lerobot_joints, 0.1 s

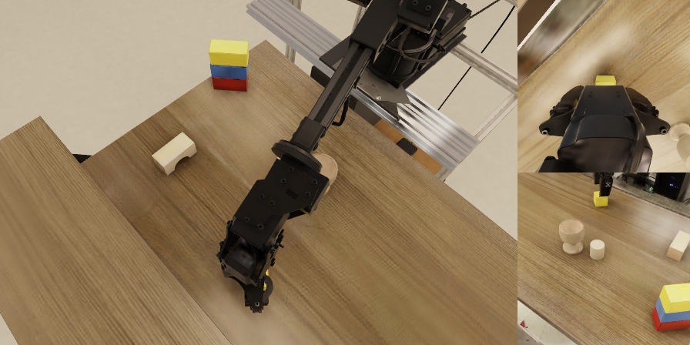R joints 14 41 -26 3 72 53, 435 116 53, 1 1 -100, -65 -76 -1, 49. Camera 510 198 546, -32 -33 -89, -73 68 0
{"j1.pos": 14.2, "j2.pos": 41.4, "j3.pos": -25.8, "j4.pos": 2.6, "j5.pos": 72.1, "j6.pos": 53.1, "grip.pos": 98}

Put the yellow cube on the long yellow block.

{"j1.pos": 14.2, "j2.pos": 42.4, "j3.pos": -24.5, "j4.pos": 2.6, "j5.pos": 70.4, "j6.pos": 52.7, "grip.pos": 100}
